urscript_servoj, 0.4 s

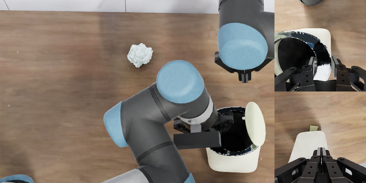R joints -195 -104 110 -84 -106 -2, 342 -271 264, -27 -21 -94, -16 -95 26, 1. L joints -251 -97 115 -124 -101 116, 241 -182 187, -8 -33 -94, 13 93 -34, 31. Camera -5 18 1087, 38 -5 -92, -12 -99 0
servoj([-3.3961, -1.8140, 1.9208, -1.4683, -1.8455, -0.0273]) # right
rq_move(251) # right
servoj([-4.3845, -1.6983, 2.0023, -2.1726, -1.7560, 2.0188]) # left
rq_move(163) # left

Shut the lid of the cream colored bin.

rq_move(254) # right
servoj([-4.3849, -1.7023, 2.0124, -2.1818, -1.7578, 2.0252]) # left
rq_move(103) # left
